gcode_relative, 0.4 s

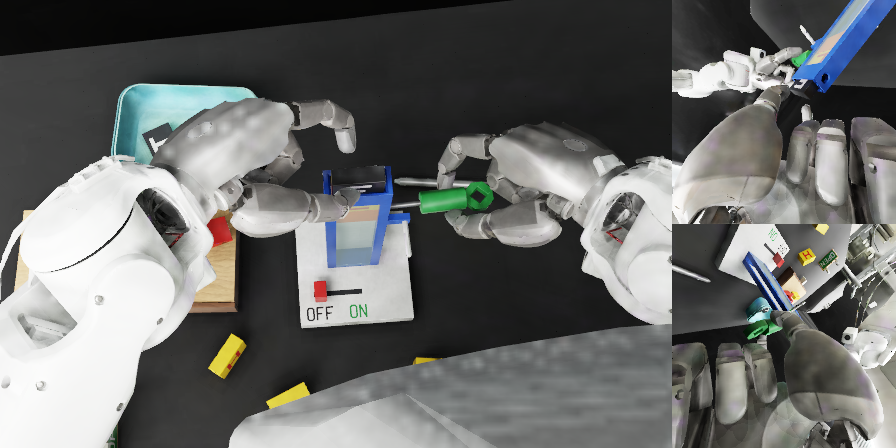R 414 -95 184, 5 61 -79, -100 8 0, 16, tips -42 -84 194, -42 -109 196, -24 -79 96, -4 -83 91, 16 -88 80. L 423 7 286, -6 -73 -69, 100 -9 0, 33, tips -46 73 197, -44 114 197, -25 76 99, -5 79 94, 14 82 84. Camera 191 54 871, 31 -5 -95, -17 -99 0

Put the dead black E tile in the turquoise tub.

T1 G91 G1 X0.0 Y0.0 Z0.0 A0.0 B0.0 C0.0 S9.6
T2 G91 G1 X-0.2 Y-6.5 Z-14.8 A0.0 B0.0 C0.0 S33.1
T2 M100 (thumb) -0.4 -0.9 0.3
